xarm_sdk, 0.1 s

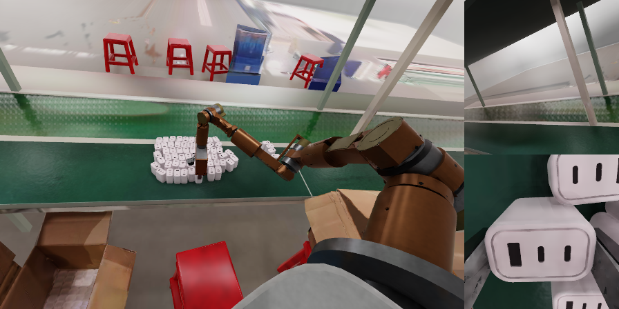R 687 -418 69, -1 0 -100, 85 -52 -1, 43. L 691 458 507, 97 0 24, 8 -94 -34, 84. Base. Head -40 45. Camera 150 -35 787, 52 -54 -66, -61 -77 15
right.set_servo_cartesian([687.3, -417.6, 69.4, -179.5, 0.2, 58.6])
right.set_gripper_position(440)
left.set_servo_cartesian([690.6, 457.7, 506.6, -54.7, -65.7, -122.8])
left.set_gripper_position(848)
base.move(0.0, 0.0, 0.0)
head.move(-39.9, 44.9)

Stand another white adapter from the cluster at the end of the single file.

right.set_servo_cartesian([687.4, -418.4, 103.9, -179.5, -0.6, 58.0])
right.set_gripper_position(402)
left.set_servo_cartesian([690.7, 457.6, 506.7, -54.8, -65.7, -122.7])
